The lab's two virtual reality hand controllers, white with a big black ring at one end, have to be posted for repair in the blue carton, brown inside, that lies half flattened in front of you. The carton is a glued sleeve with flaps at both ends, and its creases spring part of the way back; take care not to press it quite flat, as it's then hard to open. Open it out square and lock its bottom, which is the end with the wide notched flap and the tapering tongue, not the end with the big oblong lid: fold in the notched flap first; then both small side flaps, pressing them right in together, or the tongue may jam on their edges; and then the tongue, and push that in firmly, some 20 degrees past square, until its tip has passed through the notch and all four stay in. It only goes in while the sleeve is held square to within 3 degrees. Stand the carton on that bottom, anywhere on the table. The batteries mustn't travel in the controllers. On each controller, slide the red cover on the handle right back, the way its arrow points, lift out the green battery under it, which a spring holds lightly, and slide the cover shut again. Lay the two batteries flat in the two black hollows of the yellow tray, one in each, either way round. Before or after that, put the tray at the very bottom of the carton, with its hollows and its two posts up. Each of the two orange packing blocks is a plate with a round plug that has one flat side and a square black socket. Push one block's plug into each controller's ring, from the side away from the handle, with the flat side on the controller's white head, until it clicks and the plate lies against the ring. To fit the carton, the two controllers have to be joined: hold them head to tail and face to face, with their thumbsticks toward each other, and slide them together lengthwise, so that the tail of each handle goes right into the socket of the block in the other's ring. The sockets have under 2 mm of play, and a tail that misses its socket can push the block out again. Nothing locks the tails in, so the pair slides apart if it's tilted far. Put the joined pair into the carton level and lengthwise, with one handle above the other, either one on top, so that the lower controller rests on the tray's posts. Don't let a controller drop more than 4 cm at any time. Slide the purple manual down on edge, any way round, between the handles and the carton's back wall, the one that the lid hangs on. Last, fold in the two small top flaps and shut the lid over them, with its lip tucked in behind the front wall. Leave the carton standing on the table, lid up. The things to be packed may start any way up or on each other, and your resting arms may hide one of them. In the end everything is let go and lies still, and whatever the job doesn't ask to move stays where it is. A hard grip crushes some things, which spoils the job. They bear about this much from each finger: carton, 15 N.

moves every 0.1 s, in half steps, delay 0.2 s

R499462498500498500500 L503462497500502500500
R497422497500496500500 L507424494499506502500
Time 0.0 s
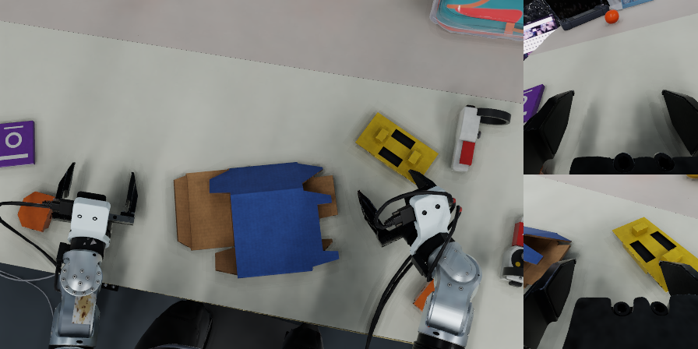C576 R546715299459540582591506542081e548693220 L439719306506522597596524489082e435701217

R490426486504482499481 L523432479497520505491
R482452478506468498481 L538466465494532508491
R479478470505462496472 L548494456492540508487
R479484468503458495481 L554496456494542510491
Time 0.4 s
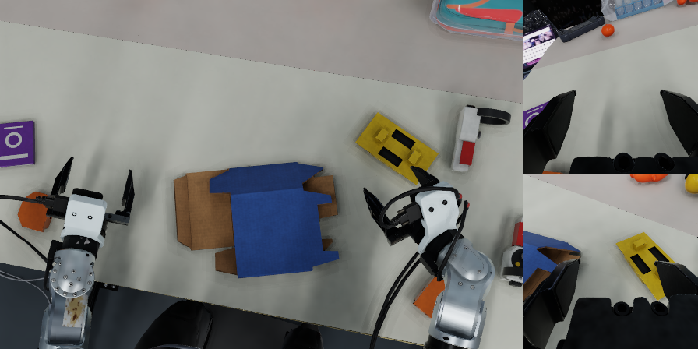C576 R544705296452540578586504551064e551690220 L442710303515524596594527479074e432699214

R476486467501458496472 L558496455496544509487
R476486467500458494480 L558498455494544510491
R475486463498458494472 L556498454494544510488
R475486461498458494480 L556498454494544510491
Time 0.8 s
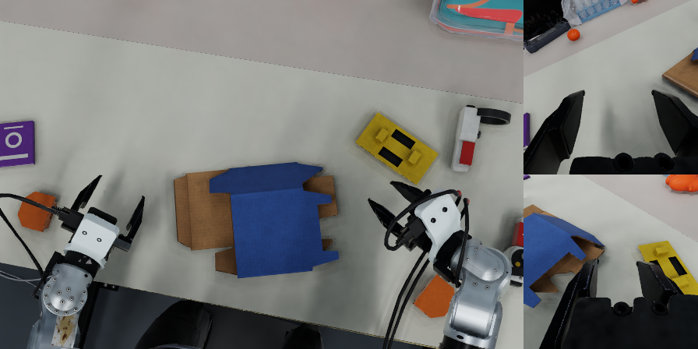C576 R541703291435542564570501571027e554687220 L451710295538530588583531454058e427694210

R477486461496458495483 L553500452495544512487
R476486459496458495493 L553500452495544512491
R476486457494458493500e526460503 L553502450493544512489
R475486455492460492500e527456501 L553502450493544512493
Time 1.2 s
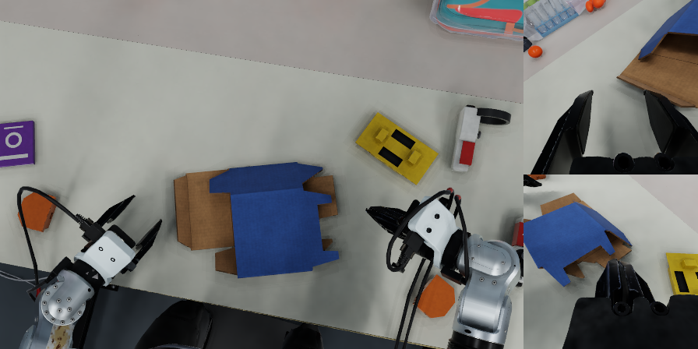C576 R536701284423546544549500587000e557683221 L460710286558536574566534432042e422689210

R481488470495474497500 L550504449493544512495
R486492487499488502500 L550506449493542512500
R498492499 L532504464494526508500
R501494502e512478497 L529504469496524507500
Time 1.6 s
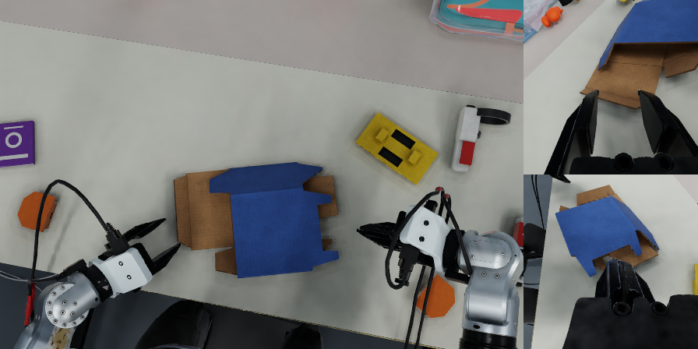C576 R533700278419551528533502594000e560679222 L468710279571542557545535418035e418687212

R502492501e513474496 L527504472496524507500
R501494502 L529504469494526508500
R499496504 L517502481495516505500
R505498503 L514502484497514505500
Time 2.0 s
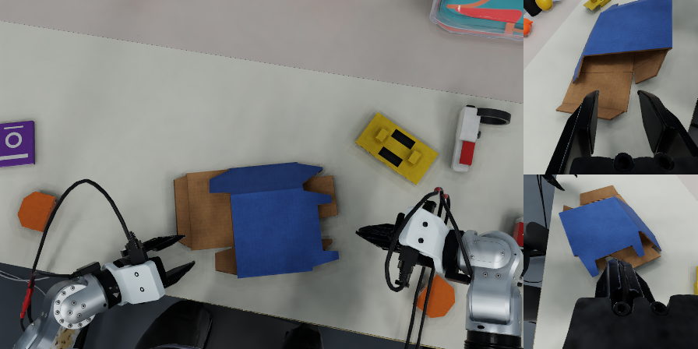C576 R533699278418551527532502595000e561676221 L474711273577546543530534411035e416686214

R505498503 L514504484497514505500
Re510476499 L516502483497514505500
Re510474499 L512502484497512505500
L511502487497512505500
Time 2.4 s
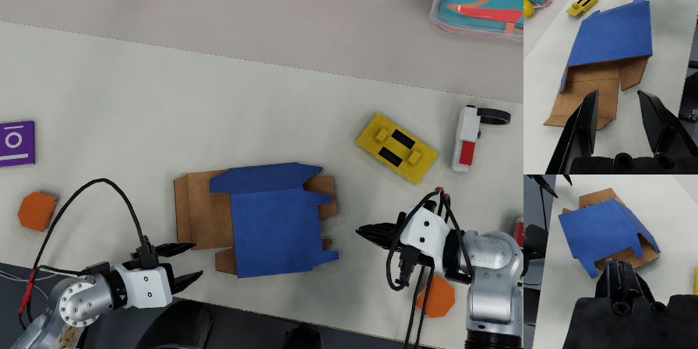C576 R533699278418550528533501594000e562675221 L477711270580549534520533407035e415686217

L511504487497512505500
L513504486499510504500
L508502490499506502500
L503502495
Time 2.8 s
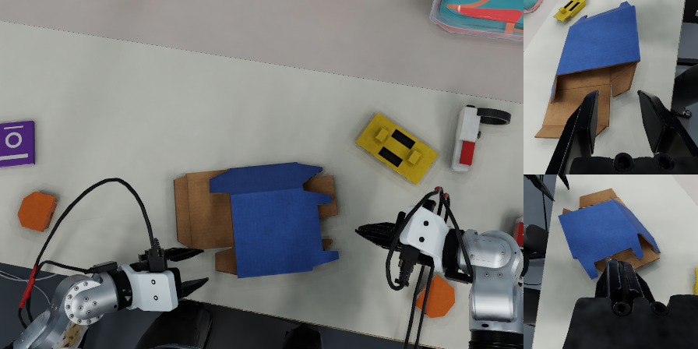C576 R533699278418550527533501595000e562673221 L480711268581551528513532406035e414686220

Re504486501
Re504488501
hold
hold
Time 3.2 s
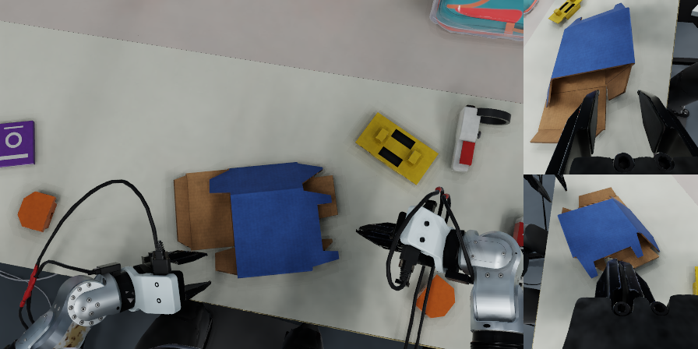C576 R534699278418551528533501594000e563672221 L480711267582551527512532406035e414687220

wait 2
R500498500500500500514 L516518506502502501500
R500498500500500500505 L531536514
L524534512
L523534508
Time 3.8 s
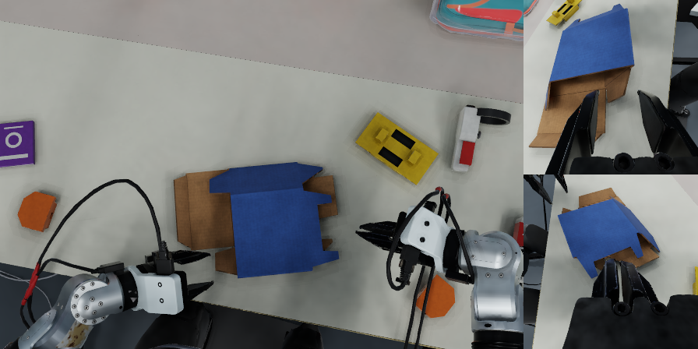C576 R533699278418550528533502594005e563672221 L482712268582551526510533406035e415688222

L523530508500500500500
R500500500500500500505 L521524509
R500500500500500500505e504486501 L518520505
R500500500500500500505e504484501 L521514507
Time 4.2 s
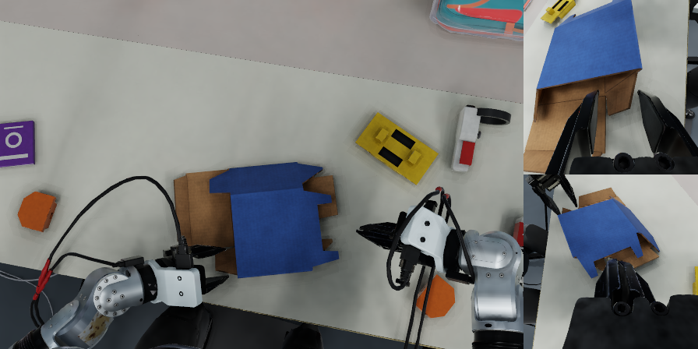C576 R533699278418550528533502594001e563671221 L487718270582551526509533406035e418693226

R499502498498500501505 L519514507
R498504499499500502505 L511510503
R500502500500500500505 L509508504
R502500499500500500505 L512508505
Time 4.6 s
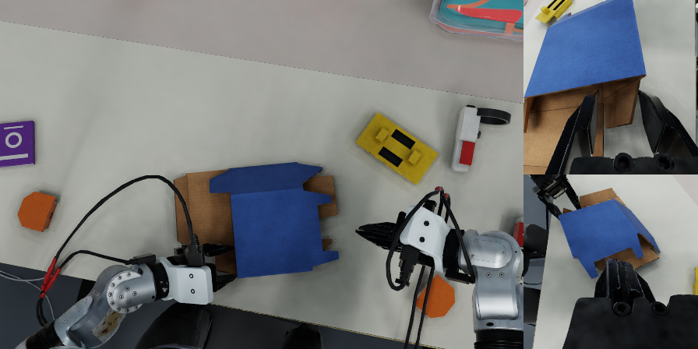C576 R533699278418550527532502595001e564670221 L490720271582551526509533406035e420695228

L514508506
L514510506
L512508505
L507506504
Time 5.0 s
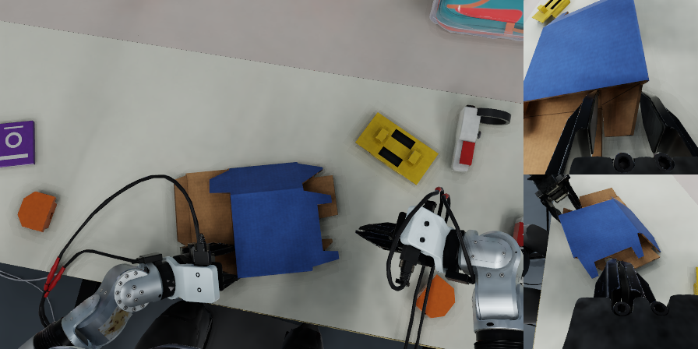C576 R533699278418550527532502595001e564670221 L492721271582551526509533406035e422696229

Re502488501 L505502503
Re502488501
hold
hold
